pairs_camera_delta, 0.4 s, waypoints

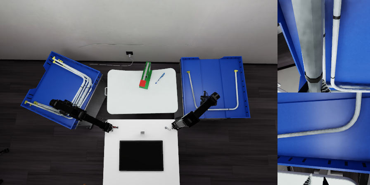R 571 72 1532, 3 0 100, -3 100 0, 14. L -646 102 1619, 17 -8 98, -89 -44 12, 13. Camera 1712, -2 -20 -98

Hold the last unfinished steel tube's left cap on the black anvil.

R: position x=+119 y=+33 z=+30 rotation rx=-5.0 ry=+1.6 rz=-2.6 grip=+8 | L: position x=-8 y=-2 z=-1 rotation rx=+0.4 ry=-1.3 rz=-2.0 grip=-13
